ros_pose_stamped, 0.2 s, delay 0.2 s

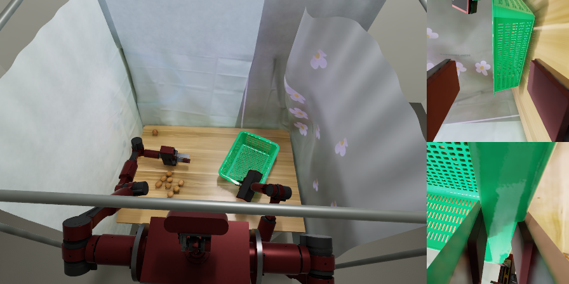R 405 -175 101, 40 42 -82, -88 42 -22, 15. L 542 118 103, -9 -100 0, 0 0 -100, 50. Camera -97 -39 1393, 51 1 -86, 5 -100 2
right_pose: {position: {x: 0.4050, y: -0.1747, z: 0.1014}, orientation: {x: -0.537, y: 0.788, z: 0.063, w: 0.295}}
right_gripper: {position: 0.0152}
left_pose: {position: {x: 0.5417, y: 0.1178, z: 0.1026}, orientation: {x: -0.032, y: -0.707, z: 0.706, w: 0.033}}
left_gripper: {position: 0.0501}

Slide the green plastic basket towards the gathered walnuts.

right_pose: {position: {x: 0.3892, y: -0.1557, z: 0.1007}, orientation: {x: -0.554, y: 0.776, z: 0.069, w: 0.292}}
right_gripper: {position: 0.0000}
left_pose: {position: {x: 0.5419, y: 0.1202, z: 0.1017}, orientation: {x: -0.035, y: -0.708, z: 0.705, w: 0.030}}
left_gripper: {position: 0.0503}
